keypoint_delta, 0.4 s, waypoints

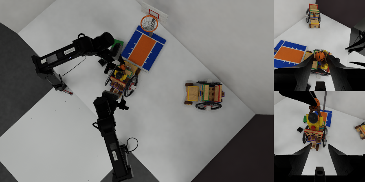R -107 999 84, 22 74 63, 95 -1 -32, 58. L -78 957 233, 65 67 -37, -32 -21 -93, 38. Camera 1233, 0 99 11, 100 0 0

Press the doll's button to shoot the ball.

R492506507513492507503492505 L496496502499499496501501504
